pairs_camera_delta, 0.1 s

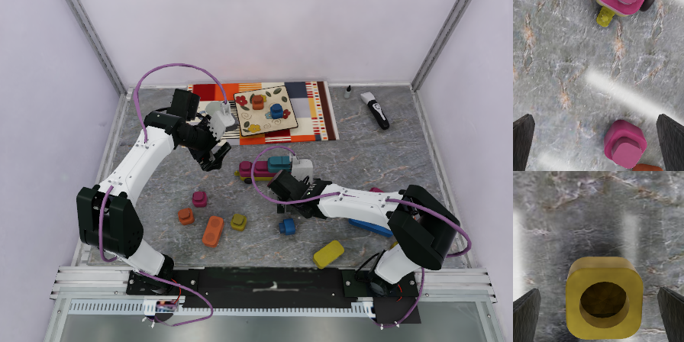R 123 100 987, 3 -11 99, 100 -2 -3, 74. L -126 -45 937, 52 15 84, 49 75 -44, 74. Camera 951, -3 -49 -87

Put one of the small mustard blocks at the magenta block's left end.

R: position x=+0 y=+0 z=+0 rotation rx=+0.0 ry=+0.0 rz=+0.0 grip=+1
